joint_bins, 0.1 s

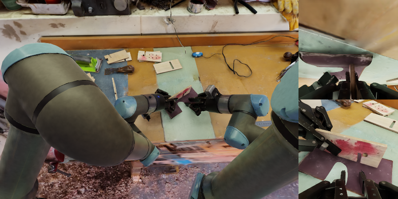R joints 58 -72 145 -172 -46 101, 479 -227 15, 46 54 -71, 77 -64 0, 28. L joints 39 -47 122 -220 -98 6, 494 -152 27, 41 -71 -57, 87 49 0, 7. Camera 100 4 742, 48 -5 -87, -6 -100 2

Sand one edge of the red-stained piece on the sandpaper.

128 128 128 128 128 128 82 129 127 131 126 128 128 0
